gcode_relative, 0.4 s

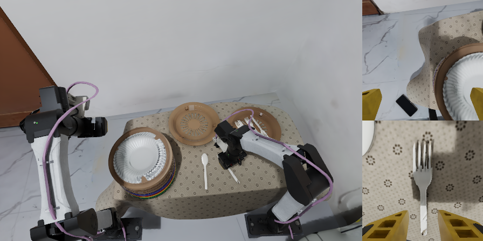R 243 -164 48, 1 0 -100, 48 -88 0, 32. L 278 362 317, 50 2 -87, 2 -100 -1, 94. Camera -118 43 943, 55 0 -83, -3 -100 -1

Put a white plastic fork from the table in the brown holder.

T1 G91 G1 X1.3 Y1.2 Z-15.3 A0.2 B0.1 C-0.6 S32.4
